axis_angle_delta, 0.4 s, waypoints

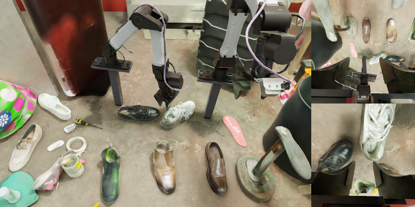R 83 24 139, -12 20 -97, 52 85 11, 51. L 309 344 501, 39 8 -92, 20 -98 0, 86. Camera 866 121 1019, -66 -12 -74, -19 98 0

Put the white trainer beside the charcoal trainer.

right position: -1.0 0.8 -1.0; rotation: 0.08 0.85 0.52 9.9; gripper: 5.0
left position: -0.1 0.0 0.0; rotation: -0.99 0.04 -0.11 0.5; gripper: 8.7
